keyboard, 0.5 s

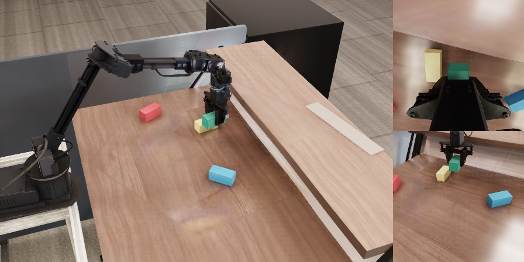R 49 670 956, -1 100 0, 55 0 -83, 29. Camera 739, 0 60 80, 100 0 0

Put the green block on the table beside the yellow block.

> d7 f44 s19 x13
